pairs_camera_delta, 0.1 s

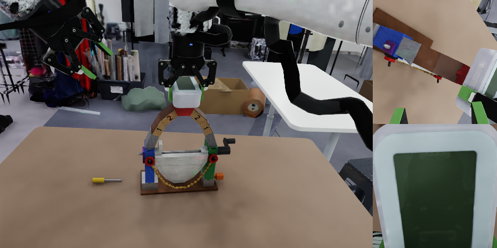R -2 -66 677, -5 87 49, 99 -3 15, 74. L -195 -136 586, 48 46 75, 52 -84 19, 60. Camera 593, 6 -87 -49

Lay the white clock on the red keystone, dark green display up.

R: position x=+0 y=+1 z=+0 rotation rx=+0.1 ry=+0.0 rz=+0.3 grip=-40 | L: position x=+0 y=+0 z=+0 grip=-1
